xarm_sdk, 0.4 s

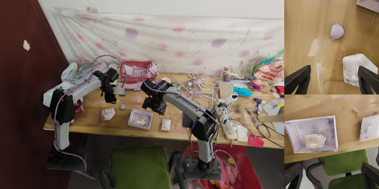R 262 -91 187, 6 7 -100, -27 -96 -8, 77. L 367 167 133, 9 -17 -98, -98 -18 -6, 63. Camera -184 -32 997, 57 1 -82, 6 -100 3
right.set_servo_cartesian([262.3, -91.2, 187.0, -175.2, -1.9, -16.1])
right.set_gripper_position(733)
left.set_servo_cartesian([366.8, 167.0, 133.3, -176.5, -10.6, -80.2])
left.set_gripper_position(600)

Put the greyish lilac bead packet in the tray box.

right.set_servo_cartesian([269.4, -207.1, 211.0, -172.0, -3.9, -16.3])
right.set_gripper_position(847)
left.set_servo_cartesian([375.3, 128.0, 87.8, -178.3, -7.7, -93.1])
left.set_gripper_position(598)
